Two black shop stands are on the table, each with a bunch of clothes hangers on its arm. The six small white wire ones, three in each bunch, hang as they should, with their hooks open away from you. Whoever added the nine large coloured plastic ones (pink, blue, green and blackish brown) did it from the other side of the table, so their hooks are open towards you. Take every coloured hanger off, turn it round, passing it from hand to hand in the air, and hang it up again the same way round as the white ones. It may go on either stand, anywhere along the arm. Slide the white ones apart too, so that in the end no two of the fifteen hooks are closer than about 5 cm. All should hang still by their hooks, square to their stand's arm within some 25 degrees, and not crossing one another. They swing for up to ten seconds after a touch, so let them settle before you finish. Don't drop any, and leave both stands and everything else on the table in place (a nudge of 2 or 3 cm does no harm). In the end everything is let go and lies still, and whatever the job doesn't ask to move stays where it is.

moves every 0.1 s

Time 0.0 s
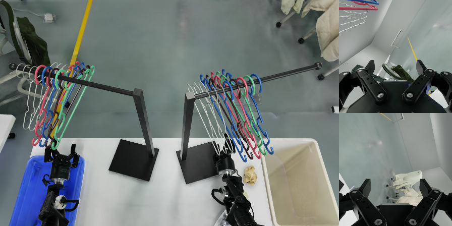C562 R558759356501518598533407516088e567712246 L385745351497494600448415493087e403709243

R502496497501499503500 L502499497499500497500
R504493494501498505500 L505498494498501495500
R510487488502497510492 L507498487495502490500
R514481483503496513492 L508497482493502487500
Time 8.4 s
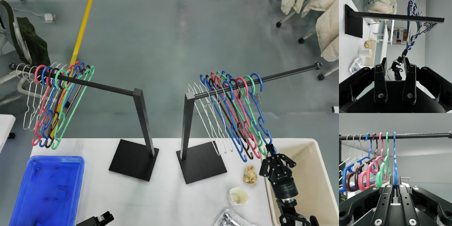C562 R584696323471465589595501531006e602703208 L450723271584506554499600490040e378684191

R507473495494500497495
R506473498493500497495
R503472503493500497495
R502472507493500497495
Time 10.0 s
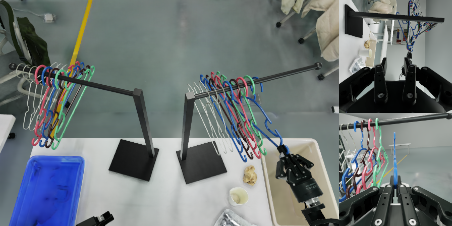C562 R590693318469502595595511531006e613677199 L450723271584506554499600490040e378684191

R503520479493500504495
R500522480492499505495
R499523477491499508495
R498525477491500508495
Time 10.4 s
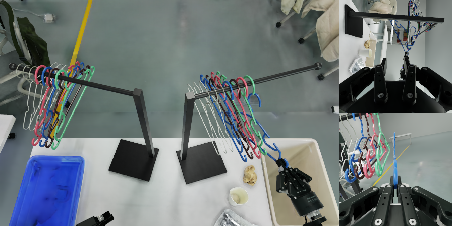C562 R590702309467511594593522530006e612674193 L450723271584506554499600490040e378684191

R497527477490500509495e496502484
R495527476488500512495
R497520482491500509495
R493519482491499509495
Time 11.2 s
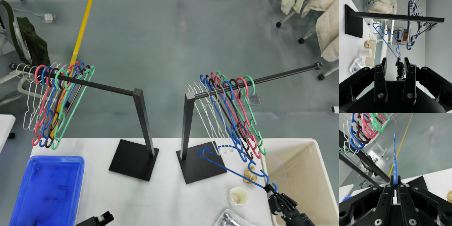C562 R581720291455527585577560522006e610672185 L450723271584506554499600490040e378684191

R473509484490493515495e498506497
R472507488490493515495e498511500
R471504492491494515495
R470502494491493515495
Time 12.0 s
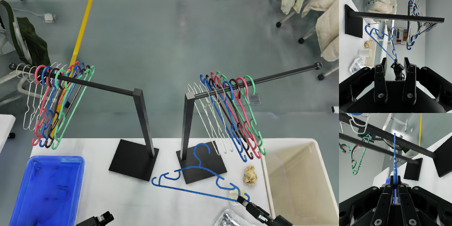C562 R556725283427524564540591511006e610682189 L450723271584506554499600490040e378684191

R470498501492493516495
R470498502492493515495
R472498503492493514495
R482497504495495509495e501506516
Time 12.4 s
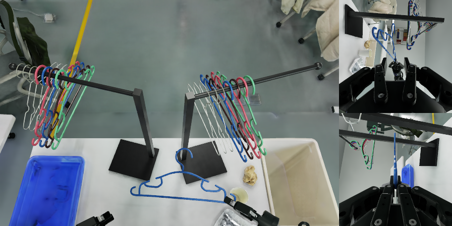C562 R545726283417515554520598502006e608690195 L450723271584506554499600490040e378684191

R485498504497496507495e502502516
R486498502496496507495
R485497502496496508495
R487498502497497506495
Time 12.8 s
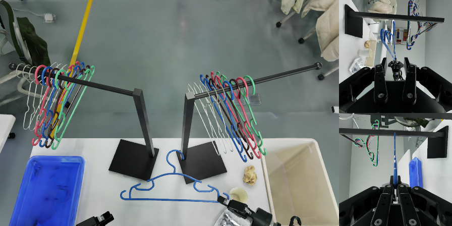C562 R540725283413510549510599497006e608692200 L450723271584506554499600490040e378684191

R492499502498498504495e502499510
R494498501498498503495e503495511
R495498502498498502495
R494498502499498503495
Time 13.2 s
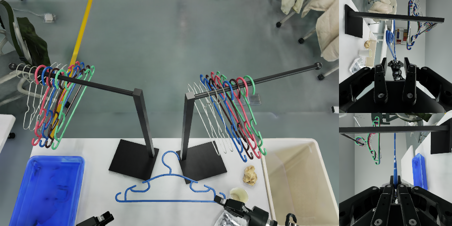C562 R537725283411508546506600494006e609692204 L450723271584506554499600490040e378684191

R494499501498499504495
R494499501498499504495e501499508
R493499501498498503495e501498510
R497498502
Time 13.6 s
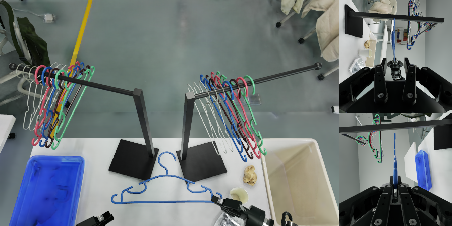C562 R535725283410505544502600491006e608692206 L450723271584506554499600490040e378684191

R499498502
hold
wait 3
L502501505500501500500
L505502510500503499500
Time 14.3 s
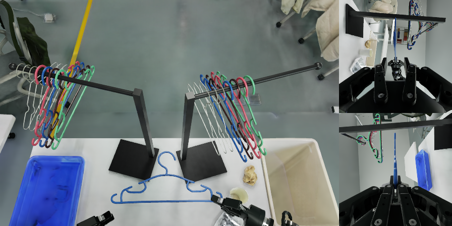C562 R535725284410505543502600491006e608692206 L450724272585507553498599489040e378685192

L508501517500504499500
L509500519501504499500
L509499518502504499500
L506499512501503499500
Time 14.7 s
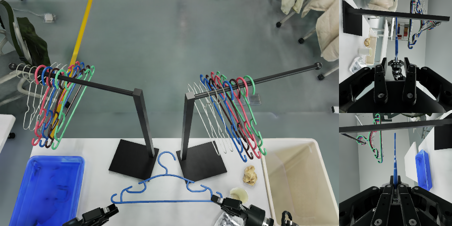C562 R534725284410505543501600491006e608692206 L453725278588506548499599490040e379691198

L505498510501502499484e498501516
L505499509500502499484e497499516
L503498511501502500489
L503499508
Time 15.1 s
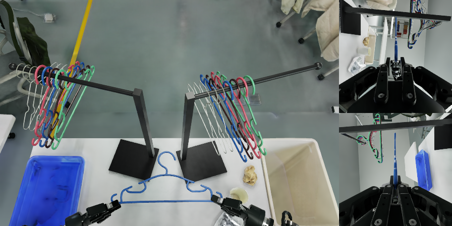C562 R534725284410505543501600491006e608692206 L455725281589506545499599489024e378692204

L503499507
L503500506500502499500
L503500506e499499513
L503499506e498497513
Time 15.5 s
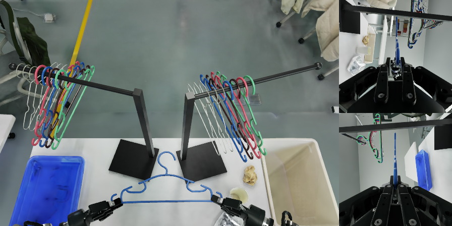C562 R534725284410505543501600491006e608692206 L456726283590505544500599489024e379693206

L500497506502500500476
L500498503501500500476
L500500501500500500487
L500500500500500500495
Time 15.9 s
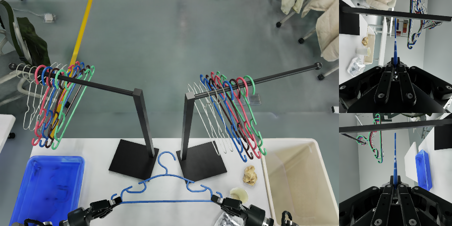C562 R534725284410505543501600491006e608692206 L456725284590505544500599490005e378692208

L500499500500501500495
L500499500500501500495
hold
hold
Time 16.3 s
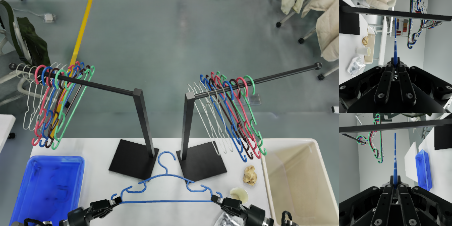C562 R534725284410505543501600491006e608692206 L456725284590505543500599490005e378692208

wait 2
R500500500500500500535
R500500500500500500535
R500500500500500500527
R500500500500500500508
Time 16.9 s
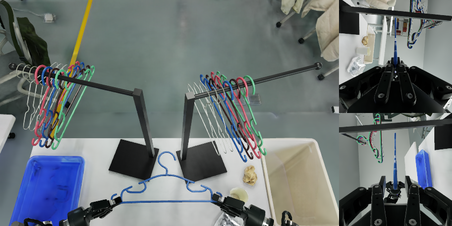C562 R534725284410505543501600491039e608692206 L456725284590505543500599490005e378692208

hold
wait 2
R501499492
R502498485500502500500
R504498476500503500500 L498500499501498502495
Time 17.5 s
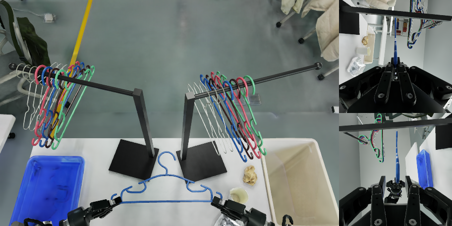C562 R535724280411504545500600492039e609690203 L456725284590505543499600490005e378692208

R504497469499503500500 L496501499503497503495
R505498466499503500500 L491502497505496506495
R505499465499503499500 L488501497507494509495e494483490
R504500471498503499500 L485501495509492511495
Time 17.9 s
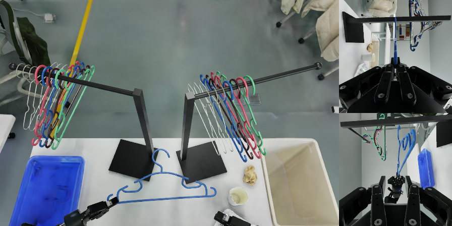C562 R536722268413503549500600493039e611682195 L452725284586509551490599499005e376687204

R503500477498502499500 L483502493510492513495
R502501487e495501481 L482503491509492513495
R501502494e495505487 L483503491509491513495
R500502499 L484503491509491513495e501485478
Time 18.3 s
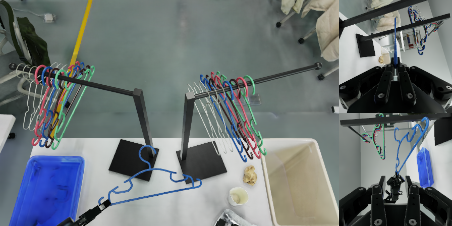C562 R537721264414504550500600492039e610680189 L445725282576515563471595513005e375679198

R500501499 L484503491509492513495e502487477
L484504490508491513495
L485503490508491513495
Re496506494 L486502490508492513495
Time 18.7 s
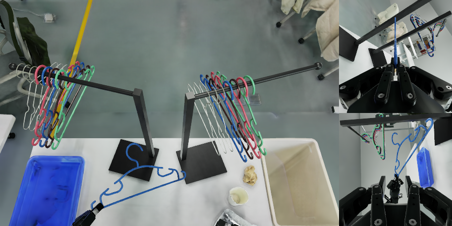C562 R537721263414505550500600491039e610681189 L439724280565518574451585521005e375673191

Re496507493 L486501491508491513495e505490482
L487500491509491514495e506493481
L487500490509491513495
L487499492509492512495
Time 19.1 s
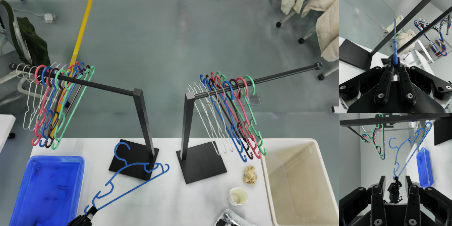C562 R537722263414504550500600491039e609682187 L434724277552519583433569526005e377670185

L487498493509492512495
L487496494510491513495
L488495495510491513495
L490494498511492512495
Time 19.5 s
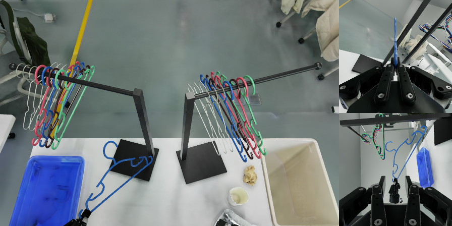C562 R537722263414504550500600491039e609682187 L429722275539514591418550528005e380670180

Re497504496 L492492500512492512495
Re497505496 L497489508513492511495
L503487514514493510495
L510481522515494508495
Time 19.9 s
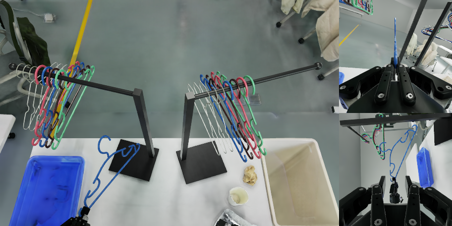C562 R537722263414504550500600491039e609683186 L429718278530504595409530527005e384679175

L515478526515495507495
L511482519511497504495
L511481519511497503495
L515480522511497505495
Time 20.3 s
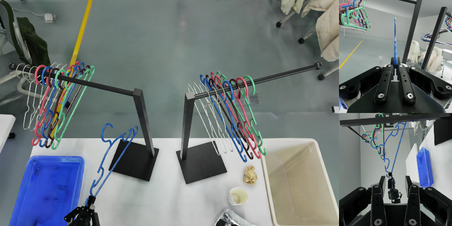C562 R537722263414504550500600491039e608683186 L435712286526491596405517528005e390693175

L517476524512497504495
L517473523513498503495
L516471522514498503495
L515473521513498502495
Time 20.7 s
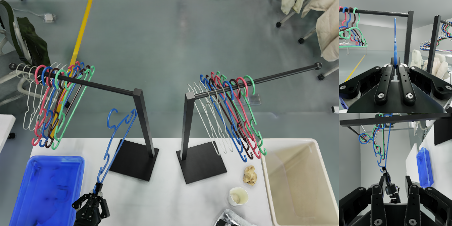C562 R537722263414504550500600491039e608683186 L442702295525477594404506527005e395706182

L514473516514498501495
L512472511515498500495
L511475512513499499495
L510478516510499498495
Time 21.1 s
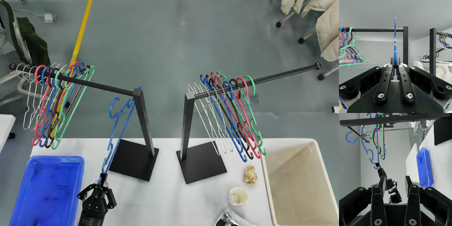C562 R537722263414504550500600491039e608683186 L447693300524461589404500526005e401715189

L511484520508500498495
L512490524506500499495
L512498524504500499495
L511502522
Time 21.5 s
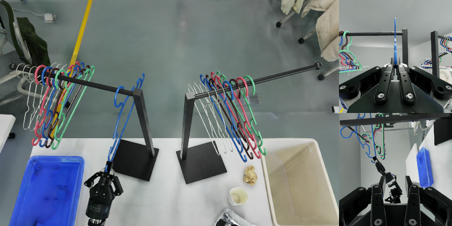C562 R537722263414504550500600491039e608683186 L452691309524455586404500526005e406721200

L507502513
L506504509502500500495
L506508508e500501513
L505509508e499501513
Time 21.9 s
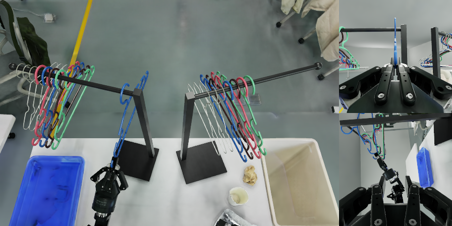C562 R537722263414504550500600491039e608683186 L454695313524454586404499527005e408723205

L502504506
L502504503
L502504501
L502505501502500499495
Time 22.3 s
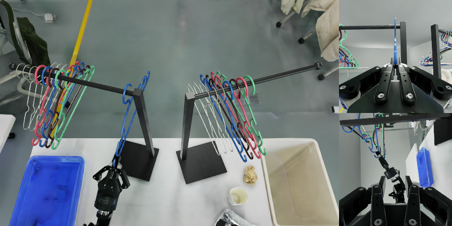C562 R537722263414504550500600491039e608683186 L455697314524454585404499527005e408723207

L502504501
L502504501e497499507
L502503501e496498507
L500503502
